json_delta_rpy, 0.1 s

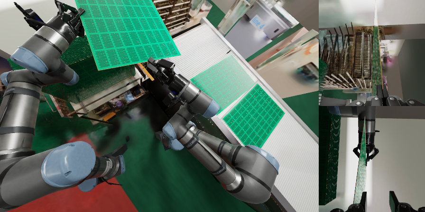R 417 -199 364, 82 57 4, -5 -1 100, 35. L 758 14 338, 80 -60 -3, 1 -4 100, 4. Camera 182 -100 674, 18 -23 -96, -32 -93 16

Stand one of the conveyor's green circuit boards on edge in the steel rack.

{"right": {"position": {"x": -2.8, "y": -2.7, "z": 2.6}, "rotation": {"roll": -0.2, "pitch": 0.4, "yaw": 0.0}}, "left": {"position": {"x": 0.2, "y": 4.3, "z": 4.1}, "rotation": {"roll": 1.3, "pitch": -0.1, "yaw": -1.4}, "grip": 0.00}}
